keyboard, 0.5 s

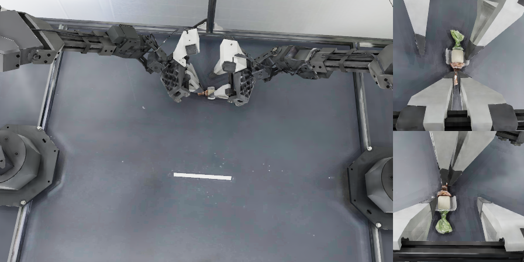R 57 835 412, -71 71 1, 1 -1 100, 53. L 14 840 399, 70 67 -22, 2 -34 -94, 3. Camera 858, 1 95 32, 100 -1 0

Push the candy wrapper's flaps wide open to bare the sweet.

R> d6 r16 s1 x7 L> x3
